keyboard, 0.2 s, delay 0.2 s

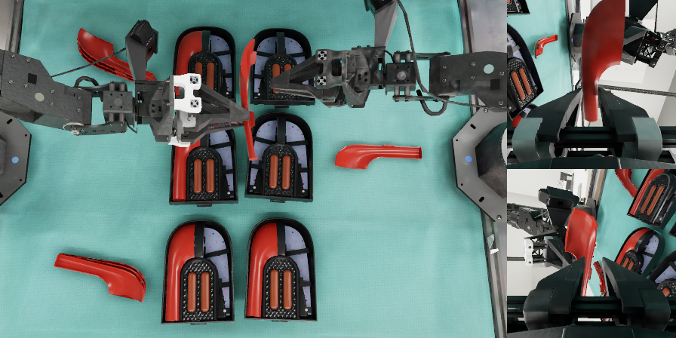R 46 577 257, -94 32 9, 33 92 20, 20. L -12 582 211, 97 22 5, 22 -98 2, 19. Camera 791, 1 97 23, 100 -1 0

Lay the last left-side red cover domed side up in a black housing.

R> d31 f13 s7 i6 q6 l11 L> f9 w21 k3 e2 j13 x19
